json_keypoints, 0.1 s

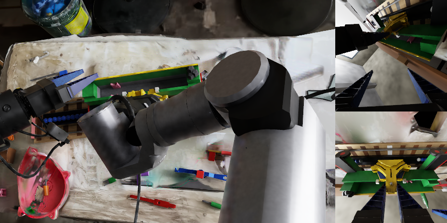R 385 2 110, 49 7 -87, -13 99 0, 28. L 411 104 208, 55 -73 -41, 39 66 -65, 103. Camera 142 -205 855, 26 17 -95, 3 -99 -17
{"right": {"points": [326.0, -5.5, 214.5, 388.0, -21.4, 110.1, 382.0, 26.2, 110.3]}, "left": {"points": [345.1, 191.7, 256.8, 435.0, 144.8, 167.7, 387.4, 63.9, 247.8]}}

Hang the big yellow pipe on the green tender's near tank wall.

{"right": {"points": [326.2, -5.2, 214.6, 386.2, -7.3, 110.2, 383.8, 12.5, 110.3]}, "left": {"points": [345.2, 191.7, 256.9, 435.0, 144.8, 167.8, 387.5, 63.9, 247.9]}}
